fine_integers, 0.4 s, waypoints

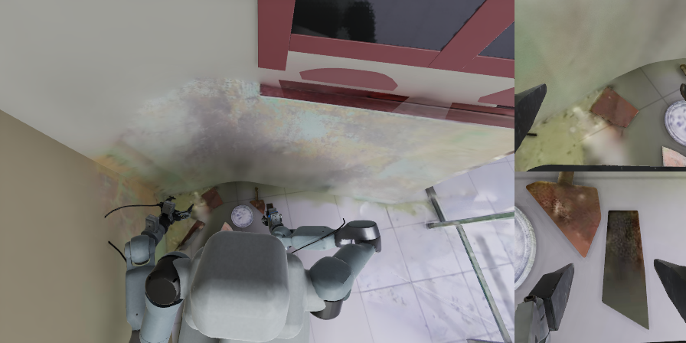R 303 -82 68, 47 15 -87, 30 -95 0, 67. L 287 336 358, 76 -21 -61, -25 -97 2, 101. Camera 71 -17 1433, 34 2 -94, 8 -100 1
30342,-8157,6839,-29317,-4555,-7726,6696,28676,33584,35775,26918,-3202,13145,10140

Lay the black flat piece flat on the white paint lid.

31159,-9211,6692,-29501,-3831,-7903,6784,28676,33584,35775,26918,-3202,13145,10140
